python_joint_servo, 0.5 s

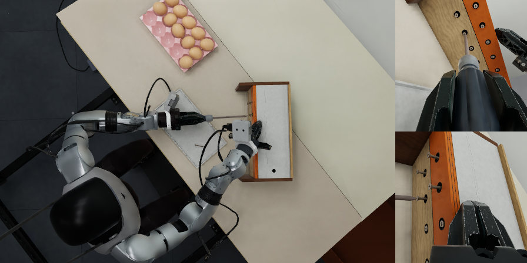R joints -64 -16 19 30 -14 32 27, 475 -53 130, 79 35 -50, 60 -57 56, 0. L joints -16 40 -32 -6 -101 -4 -1, 343 65 73, 86 -51 -7, -15 -38 91, 26. Camera 288 -3 1221, 2 3 -100, 83 -56 0
right.servo_j([-1.111, -0.281, 0.336, 0.524, -0.239, 0.564, 0.476])
right.gripper.move(0.000)
left.servo_j([-0.279, 0.698, -0.553, -0.104, -1.761, -0.076, -0.020])
left.gripper.move(0.026)

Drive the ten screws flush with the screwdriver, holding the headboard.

right.servo_j([-1.097, -0.271, 0.347, 0.537, -0.235, 0.582, 0.492])
left.servo_j([-0.286, 0.683, -0.534, -0.091, -1.737, -0.052, -0.006])
left.gripper.move(0.000)
